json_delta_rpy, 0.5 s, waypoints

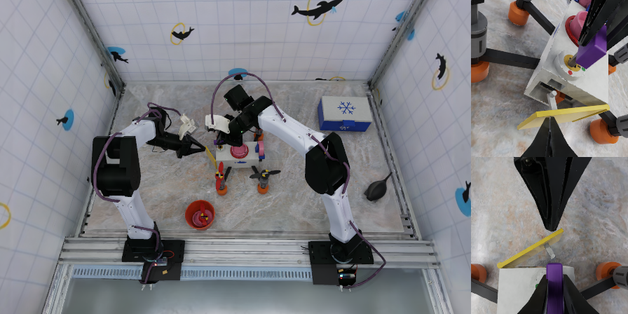R 344 93 145, 0 61 -80, 100 3 3, 10. L 340 158 103, 5 -86 -51, -84 -31 44, 0. Camera -172 14 950, 49 2 -87, 1 -100 -2

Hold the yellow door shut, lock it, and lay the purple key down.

{"right": {"position": {"x": -8.0, "y": -12.8, "z": -3.0}, "rotation": {"roll": -1.7, "pitch": 1.7, "yaw": 0.0}, "grip": 0.00}, "left": {"position": {"x": -0.1, "y": 0.0, "z": 0.0}, "grip": 0.01}}
